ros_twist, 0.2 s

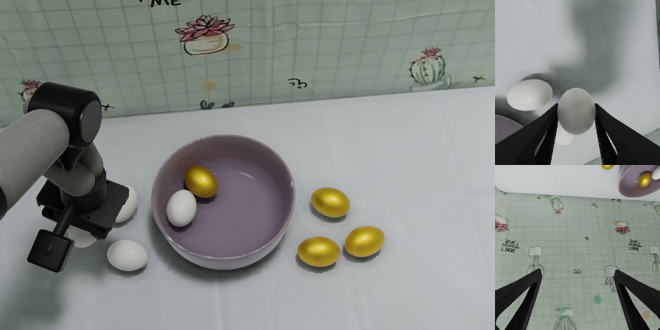R 279 -248 400, 80 3 -60, -1 100 3, 89. L 453 229 69, 1 19 -98, 48 86 17, 43. Camera 23 81 848, 53 -10 -84, -19 -98 0

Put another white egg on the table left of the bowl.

right_twist: {linear: {x: 0.000, y: 0.000, z: 0.000}, angular: {x: 0.00, y: 0.00, z: 0.00}}
right_gripper: {position: 0.089}
left_twist: {linear: {x: 0.012, y: 0.060, z: -0.104}, angular: {x: -0.01, y: -0.01, z: 0.01}}
left_gripper: {position: 0.000}
